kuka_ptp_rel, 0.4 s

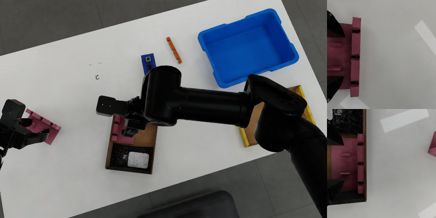R joints -58 -8 76 -80 -54 70 2, 421 100 83, 11 34 -93, 92 -39 -3, 56. L joints -62 54 -96 -57 52 17 -32, 507 407 21, 29 -30 -91, -71 -71 1, 66. Camera 209 37 1024, 23 -7 -97, -29 -96 0

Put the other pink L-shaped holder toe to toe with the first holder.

R: PTP_REL {A1 -2.09, A2 -0.84, A3 1.62, A4 -0.73, A5 -4.62, A6 -0.56, A7 -2.40}
R: GRIP(56.0)
L: GRIP(64.6)
